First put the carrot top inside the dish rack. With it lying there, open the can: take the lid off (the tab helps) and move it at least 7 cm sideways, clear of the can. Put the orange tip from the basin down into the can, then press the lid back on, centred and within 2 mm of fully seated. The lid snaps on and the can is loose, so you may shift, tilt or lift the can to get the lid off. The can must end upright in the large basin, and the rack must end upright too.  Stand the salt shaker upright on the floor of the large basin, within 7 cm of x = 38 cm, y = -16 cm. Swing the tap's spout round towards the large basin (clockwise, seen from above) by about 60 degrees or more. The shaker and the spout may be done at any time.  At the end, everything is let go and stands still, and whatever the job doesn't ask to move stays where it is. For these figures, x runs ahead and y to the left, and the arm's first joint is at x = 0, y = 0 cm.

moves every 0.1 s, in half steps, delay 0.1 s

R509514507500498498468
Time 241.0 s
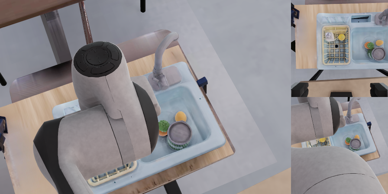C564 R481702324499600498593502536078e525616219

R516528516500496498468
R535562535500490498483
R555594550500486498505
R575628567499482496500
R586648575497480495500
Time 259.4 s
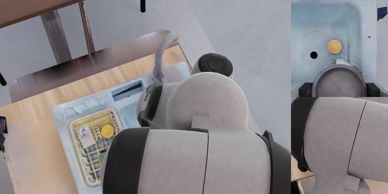C564 R531752350498600498592503538064e514614278

R531484521503500494500
R522480517503500494500
R503480507
R482480499
R476482484
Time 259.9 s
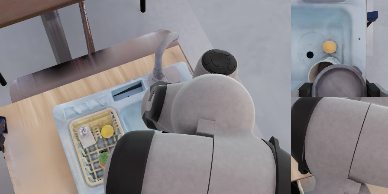C564 R534749352500600499592500539064e515614276

R476484470
R488490460
R498492455
R504494468
R506494483
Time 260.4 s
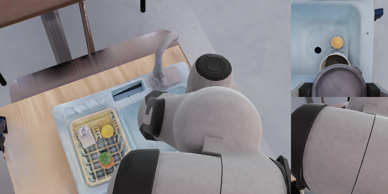C564 R531747346500600499592501539064e516612270

R505496495
R506498501
R506500503
R506500503
R506500503
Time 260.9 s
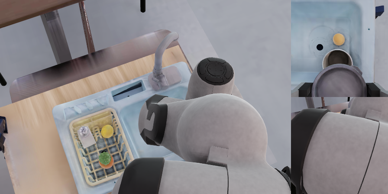C564 R531746345500600499592501539064e517611267

R506500503
R506500503
R504500503
R499500504
R497500504
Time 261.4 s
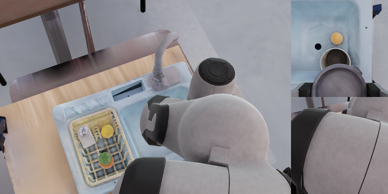C564 R532746345500600499593500538064e517611267

R497502504
hold
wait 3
R517506496
R533510493
R563516485
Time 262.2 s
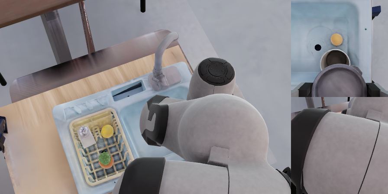C564 R533746345500600500593500537064e517611267

R586524480
R584536480
R571548484
R544554492
R523556497
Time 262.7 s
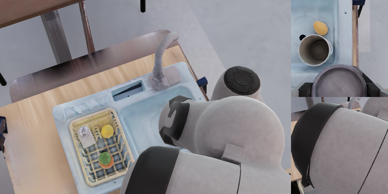C564 R545749342500600501593500537064e519612269

R512550502
R507544505
R505536507
R507528509
R509522509
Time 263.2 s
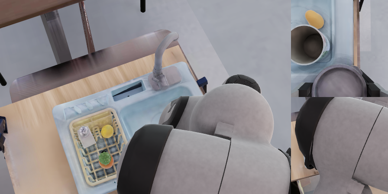C564 R546754340500600500593500537064e518614276

R511516510
R511514510
R510512512
R510512512
R509512509
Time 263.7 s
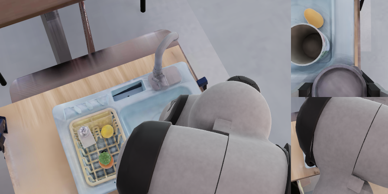C564 R546756341500600500593500537064e518614278

R507512507
R504508503
hold
hold
hold
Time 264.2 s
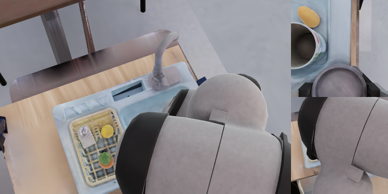C564 R547757342500600499592500538064e518616281

R498498500
R498498500
R498498500
R498498498
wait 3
R498478500502500500514
R496460499502500500514
R487438508500492500511
R473420516500486502500
R443434534499468504500
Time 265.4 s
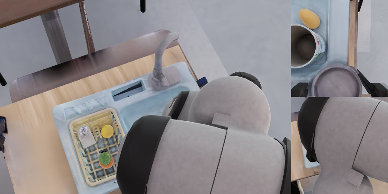C564 R548756342501600500592499540079e518615279

R420456551499454504500
R404488563498440502500
R399512571496434499500
R410524568494438499500
R424532564494444497500
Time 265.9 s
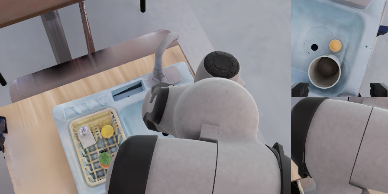C564 R533748353499600503574499567077e515613275

R446532553494458497500
R462526543494468497500
R480518527494482499500
R492510517496490499500
R497504508
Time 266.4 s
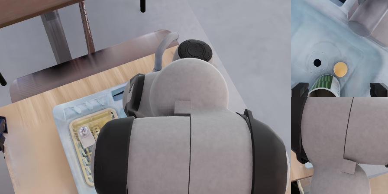C564 R523753361500600501556499583077e511617284

R499502504
R497500504
hold
hold
hold
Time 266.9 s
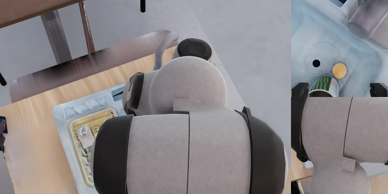C564 R523753361500600501554499584077e511617284

hold
hold
hold
hold
hold
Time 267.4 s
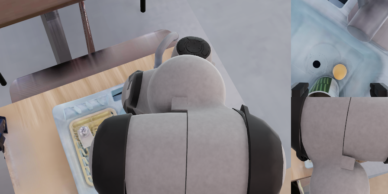C564 R523753362500600500554500584077e510617285

hold
R500498498500500500460
R500498500500500500460
R500498500500500500469
R500498500500500500491
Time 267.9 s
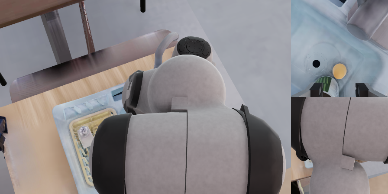C564 R523753362500600500554500584031e510617285

R500498498500500500509
hold
hold
hold
hold
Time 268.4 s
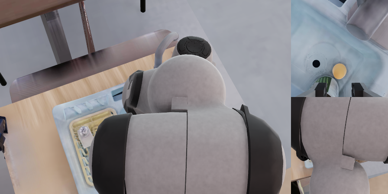C564 R523753362500600500554500584031e510617285

hold
R500514500
R500528500
R500546500
R500562502
R499564504
R501560508
R505548509
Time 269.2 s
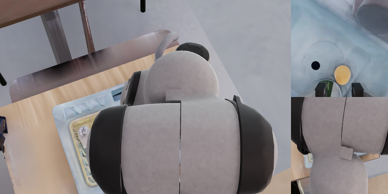C564 R522759360500600498555502584031e509620289

R507538511
R507524511
R507516511
R505510511
R505508511
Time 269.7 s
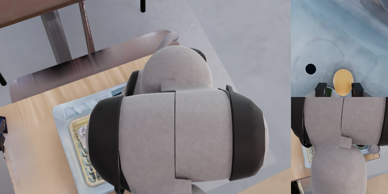C564 R523764360500600498554502584031e508622294

R505508509
R505508509
R505508507
R503508505
R502504502
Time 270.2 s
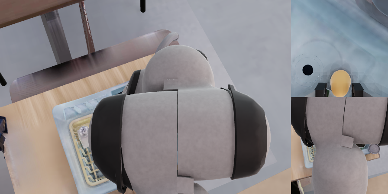C564 R523765361500600499554501584031e509623295

hold
hold
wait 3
R500498498500500500495
R500498498500500500495
R500498498500500500495
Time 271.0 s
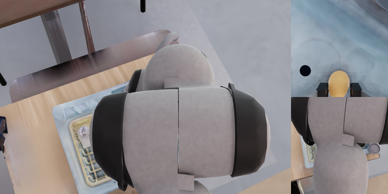C564 R523765362500600500554500584025e509623296

R500498498500500500495
R500498498500500500495
R500498498500500500495
R500498498500500500495
R498498498500500500495
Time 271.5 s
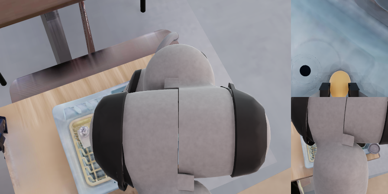C564 R523765362500600500554500584022e509623295

R500482498500500500508
R500466498
R498428498
R498392498
R495368493
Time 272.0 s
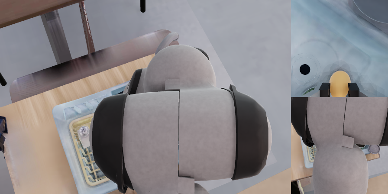C564 R524762363500600500554500584022e510622293

R493358489
R495378479
R496404471
R507454449
R514496431496504497500
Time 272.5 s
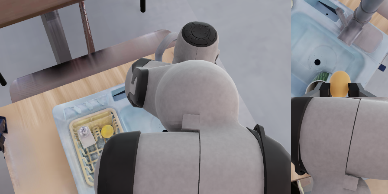C564 R524742364498600501553500585022e513614277

R524528415495504495500
R529542409497502495500
R527538421
R524528433
R516512456
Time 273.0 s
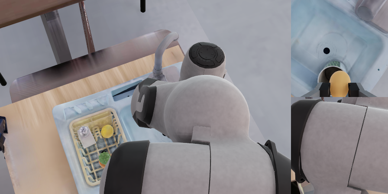C564 R528747352499600499555502583022e514613274

R510500473
R506492485
R506490489
R506490489
R506490489
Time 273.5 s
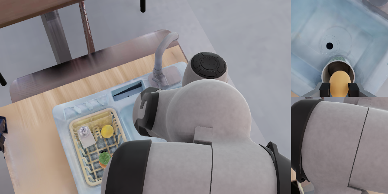C564 R529749349499600499555501583022e515613273

R506490489
R504492488
R501494492
R499496496
hold
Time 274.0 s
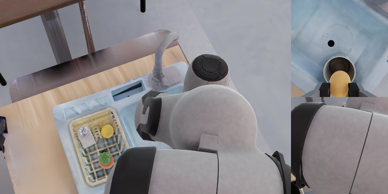C564 R530748348500600500553500585022e516612271

hold
R499504504
R499504504
R499504504
R499504504
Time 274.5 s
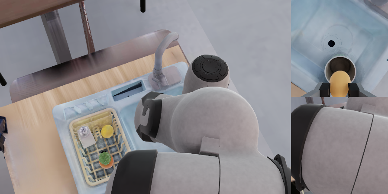C564 R529747347500600500554500584022e516612270

R499504504
R499504504
R499504504
R495520507
R490536511
R491550509
R491562507
R493558505
R497550506
R501534508
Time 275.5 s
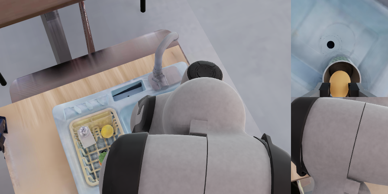C564 R528754347501600500555500583022e514614277

R503520510
R502512512
R502508512
R503508510
R503508508
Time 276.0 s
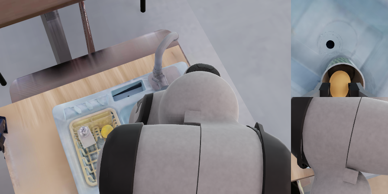C564 R528756348501600500555500583022e513615280

R503508507
R502506502
hold
hold
hold
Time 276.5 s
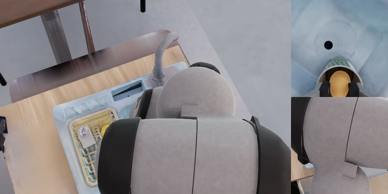C564 R528758349500600499554501584022e512616282

R500496500
R500496500
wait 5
R500480498500502500540
R502466498500502500540
R520452491500514500540
R537444481500526500521
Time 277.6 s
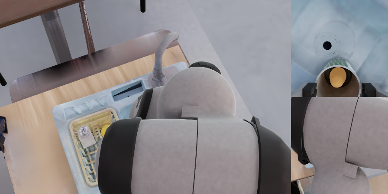C564 R528757349500600500554500584056e512616282

R561452468498542500508
R577464456498554502500
R578478450498554502500
R570488449496552501500
R549494456496540501500
